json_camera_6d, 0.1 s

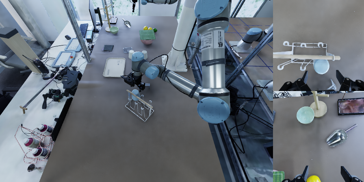R -43 -1095 1722, -15 63 76, 6 -76 64, 88. L -5 -17 1008, -4 63 77, -80 -49 36, 84. Camera 1004, -1 -58 -81
{"right": {"position": [-0.043, -1.095, 1.722], "rotation": [-0.987, -0.141, -0.071, 0.063, -0.765, 0.641], "gripper": 0.088}, "left": {"position": [-0.005, -0.017, 1.008], "rotation": [-0.605, 0.599, -0.525, -0.795, -0.490, 0.356], "gripper": 0.084}}

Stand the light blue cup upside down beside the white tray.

{"right": {"position": [-0.043, -1.095, 1.722], "rotation": [-0.987, -0.141, -0.071, 0.063, -0.765, 0.641], "gripper": 0.088}, "left": {"position": [-0.006, -0.005, 1.024], "rotation": [-0.606, 0.605, -0.517, -0.795, -0.482, 0.368], "gripper": 0.078}}
